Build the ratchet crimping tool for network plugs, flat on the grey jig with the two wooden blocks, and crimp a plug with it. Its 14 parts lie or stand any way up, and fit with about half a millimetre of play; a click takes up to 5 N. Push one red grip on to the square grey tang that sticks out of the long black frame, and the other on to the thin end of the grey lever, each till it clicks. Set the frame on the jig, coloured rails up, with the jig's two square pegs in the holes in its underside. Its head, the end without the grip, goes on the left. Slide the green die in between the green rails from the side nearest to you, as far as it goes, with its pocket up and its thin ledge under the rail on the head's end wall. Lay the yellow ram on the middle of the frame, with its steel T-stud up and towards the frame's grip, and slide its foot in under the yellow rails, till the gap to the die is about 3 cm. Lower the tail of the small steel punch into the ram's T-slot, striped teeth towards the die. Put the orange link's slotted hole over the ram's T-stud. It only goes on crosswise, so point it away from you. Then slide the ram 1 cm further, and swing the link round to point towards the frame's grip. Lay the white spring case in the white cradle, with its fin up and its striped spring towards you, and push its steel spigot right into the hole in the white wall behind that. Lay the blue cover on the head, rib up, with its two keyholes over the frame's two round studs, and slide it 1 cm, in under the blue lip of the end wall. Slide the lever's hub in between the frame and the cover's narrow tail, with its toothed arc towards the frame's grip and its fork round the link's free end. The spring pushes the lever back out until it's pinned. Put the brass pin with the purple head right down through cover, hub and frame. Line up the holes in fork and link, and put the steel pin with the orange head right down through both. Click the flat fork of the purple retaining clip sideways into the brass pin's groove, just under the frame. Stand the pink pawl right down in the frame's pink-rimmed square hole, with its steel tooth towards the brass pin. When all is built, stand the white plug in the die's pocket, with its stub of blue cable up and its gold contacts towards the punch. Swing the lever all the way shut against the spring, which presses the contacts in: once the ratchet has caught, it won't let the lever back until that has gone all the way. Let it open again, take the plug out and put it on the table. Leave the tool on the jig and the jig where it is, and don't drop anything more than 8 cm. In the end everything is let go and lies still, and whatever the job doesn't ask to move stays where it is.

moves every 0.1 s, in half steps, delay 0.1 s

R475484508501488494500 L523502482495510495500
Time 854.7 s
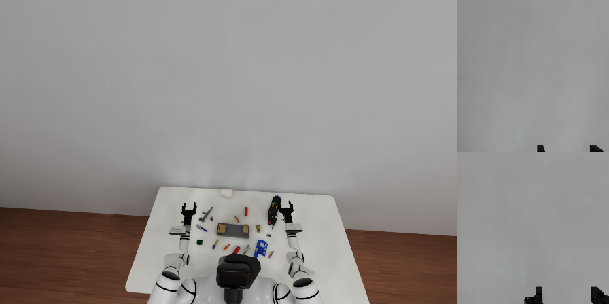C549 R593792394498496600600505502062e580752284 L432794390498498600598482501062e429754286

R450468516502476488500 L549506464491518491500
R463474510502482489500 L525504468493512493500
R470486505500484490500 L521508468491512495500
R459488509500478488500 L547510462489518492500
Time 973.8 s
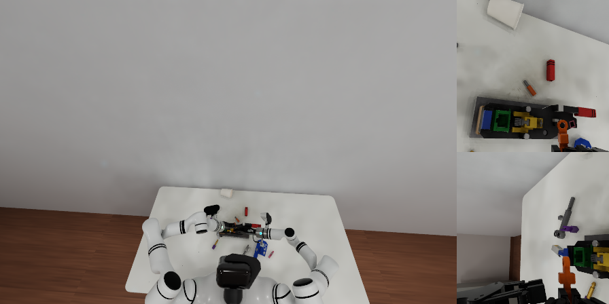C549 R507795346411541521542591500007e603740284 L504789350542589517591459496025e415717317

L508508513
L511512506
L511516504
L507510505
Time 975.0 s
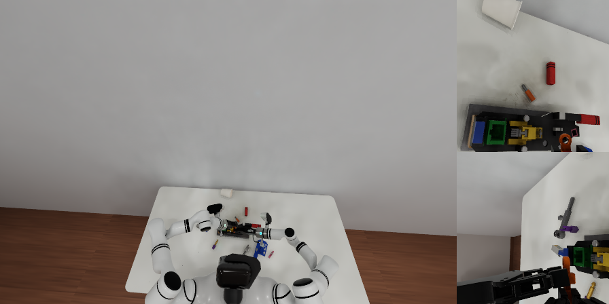C549 R507795346411541521542591500007e603740284 L507794352542589517591458496024e419720318

L500500502500498500493
hold
L500500500500500498482
L500500500500500498483
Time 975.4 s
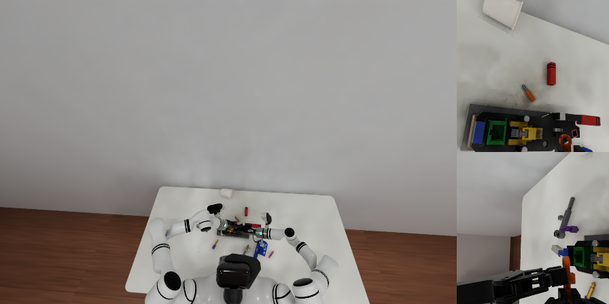C549 R507795346411541521542591500007e603740284 L507794352542589517591458496011e419720318

L500500500500500500489
L500500500500500500489
L500500500500500500489
hold
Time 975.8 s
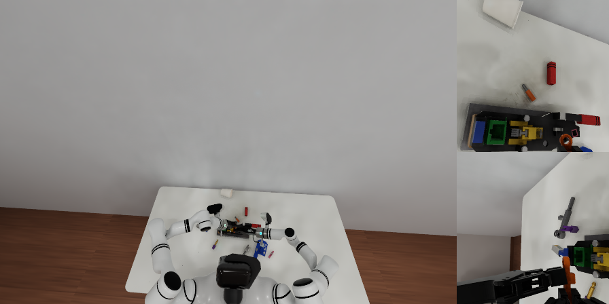C549 R507795346411541521542591500007e603740284 L507794352542589517591458497011e419720318

R500500500500500500514
R500500500500500500510
R500500500500500500508
hold
hold
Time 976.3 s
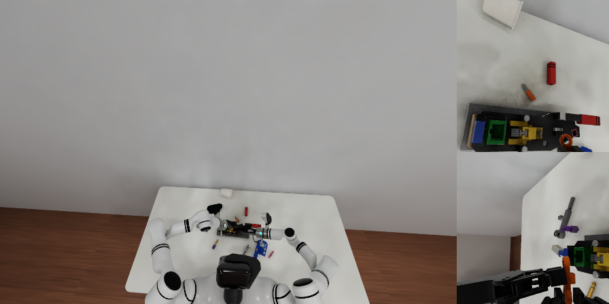C549 R507795346411541521542591500016e603739284 L507794352542589517591458497011e419720318

hold
R508496499
R517492495
R529486493
R531486493
R528488496
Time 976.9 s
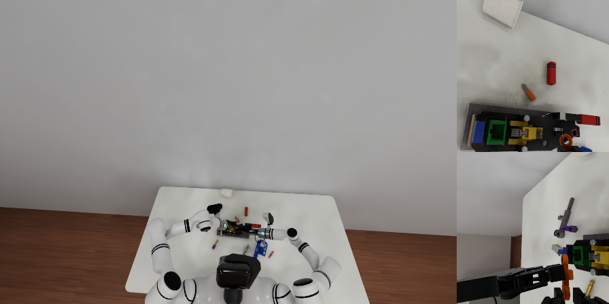C549 R511793345411541521542591500016e606738283 L507794352542589517591458497011e419720318

R523490494
R519490495
R515492496
R514492496
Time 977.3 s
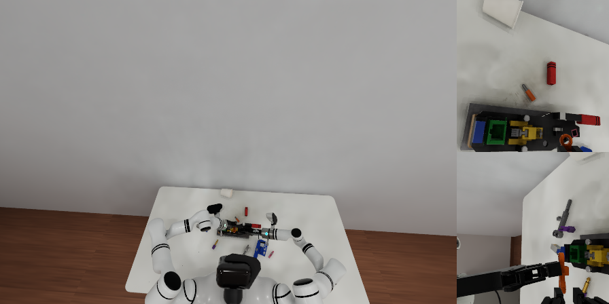C549 R515791344411541521542591500016e608736281 L507794352542589517591458497011e419720318

R514494496
R515494496
R512494496
R506496499
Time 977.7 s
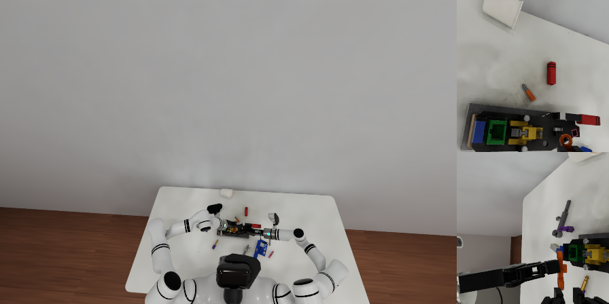C549 R517790344411541521542591500016e609736280 L507794352542589517591458497011e419720318

hold
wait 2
R509524494500502500500 L504514512500502514490
R519550491 L510530523502504528490
R524566484500504500500 L520532523505506530490
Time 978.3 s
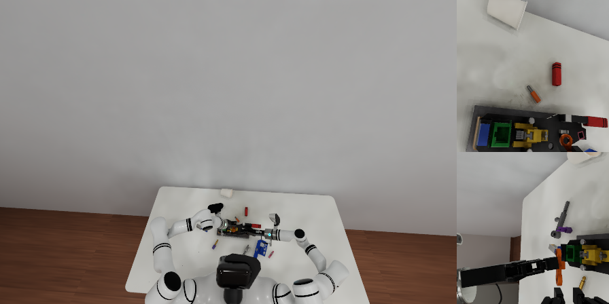C549 R519795343412542522543590501016e608737278 L506797355533593517594467496011e425719320

R524566486500506502500 L522530521503506530490
R518554487 L515524516502504524490
R516552487 L518522513501506522490
R515548490500504502500 L512526514499504522490
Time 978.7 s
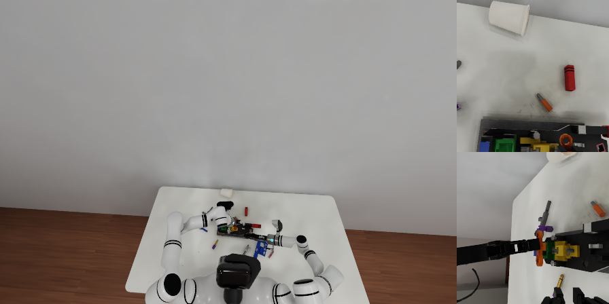C549 R524806340412541524543590501016e604742276 L509803359516597518599485493011e441717325

R513542490 L514520510501504518490
R509534491 L511516504501504516490
R509530493 L509514505500502514490
R505524495500502502500 L509512505500502510490
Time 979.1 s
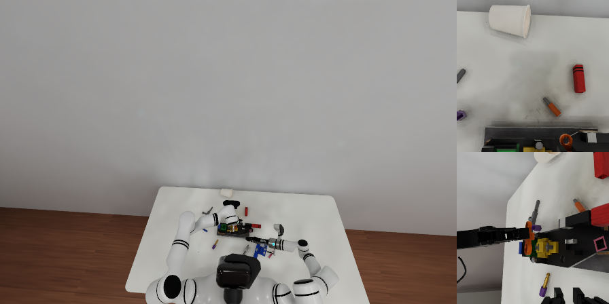C549 R528814339413541526543590500016e600745276 L510807362504598518600497491011e453716325

R502514498 L506508501499502506490
R498506498 L502510500
R496498501 L502514500
R496498501 L500516500
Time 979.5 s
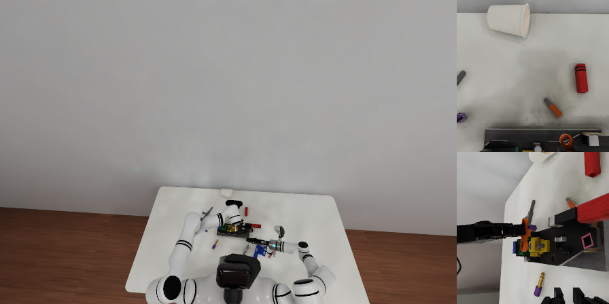C549 R528816338413541527542591500016e598746277 L511809362502598518600500490011e457717324

L500516500
L500514500
L500514500
L500508500
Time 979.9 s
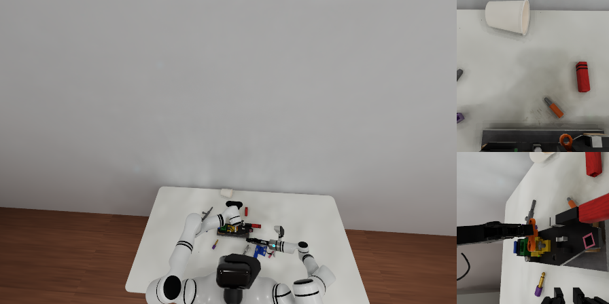C549 R528816338413540527542591500016e598746277 L511812362502598518600500490011e458718323

hold
hold
hold
L498506502
L498510502
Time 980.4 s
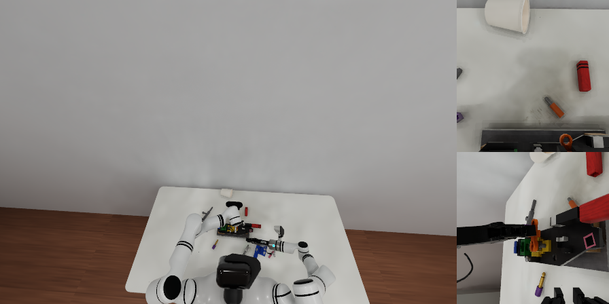C549 R528816338412540527542591500016e598746277 L511812363502598518600500490011e458719323

L498514500
L500514500
L500512500
L500512500
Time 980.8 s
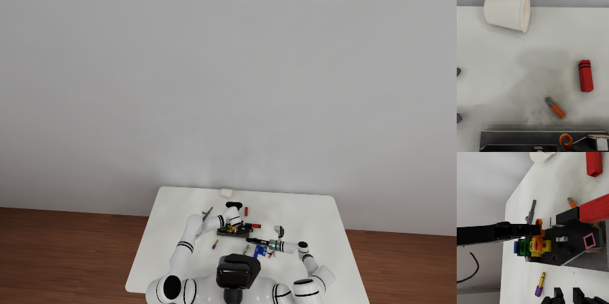C549 R528816338412540527542591500016e598746277 L511815363502598518600500490011e459720322

L500514500
L500512498
L500508498
hold
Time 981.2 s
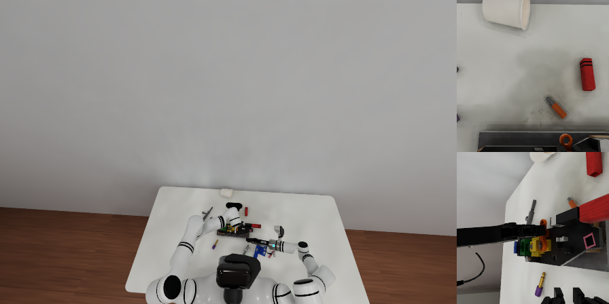C549 R528816338412540527542591500016e598746277 L511817363502598518600500490011e460721322

Le501492504
Le501492504
hold
hold
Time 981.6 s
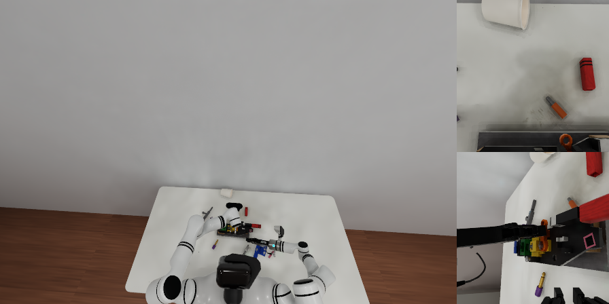C549 R528816338412540527542591500016e598746277 L511817363502598518600500490011e460720322

hold
L494500501
L488500502
L484500503
L482500503
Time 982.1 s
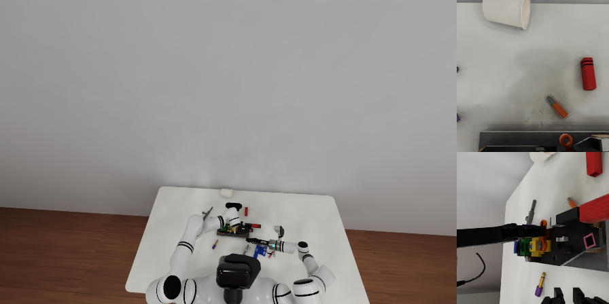C549 R528816338412540527542591500016e598746277 L510817363502598518599500490011e458720323

L486500502500506500490
L492500501500512500490
L498500500500522500490
L504500497498530500490
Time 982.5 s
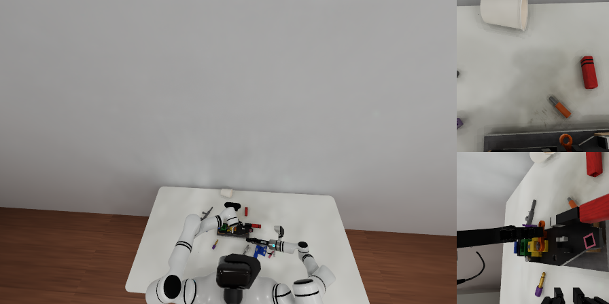C549 R528816338412540527542591500016e598746277 L509817363504598518598500480011e455720323

L504500497498532500490
L506500497500532500490
L508500497500534500490
L508500497500536500490
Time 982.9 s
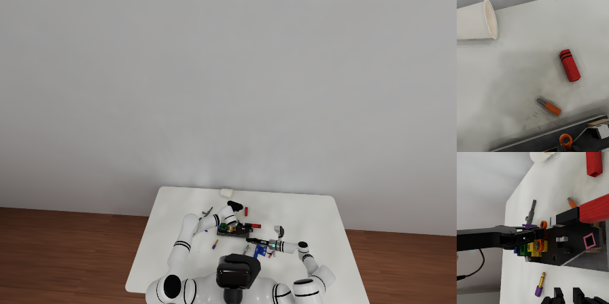C549 R528816338412540527542591500016e598746277 L510817362507598516589501455011e453720324

L506500497498534498490
L505500495498532498490
L505500495498532500490
L505500495500534500490
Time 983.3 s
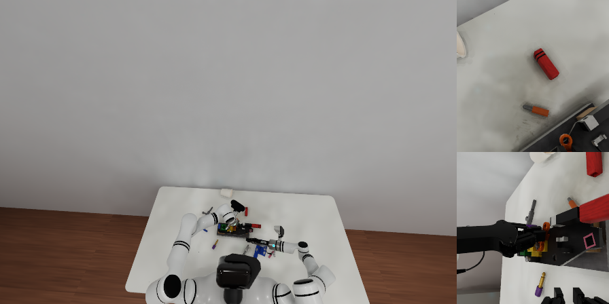C549 R528816338412540527542591500016e598746277 L511817361511598513574500433011e452720324

L505500493500534500490
L505500493498534498490
L505500493498534500490
L505502493500532500490
